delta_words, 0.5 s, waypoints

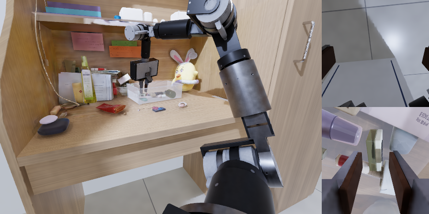R -95 168 819, -12 95 28, -72 11 -68, 23. L -355 315 -153, -3 100 -5, 28 -4 -96, 74. Base. Head -62 17. Camera 215, 0 31 95, 100 1 0

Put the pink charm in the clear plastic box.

R right 1 up 33 tipaway 0 open 3 L right 0 tipaway 0 B500500500 E501500
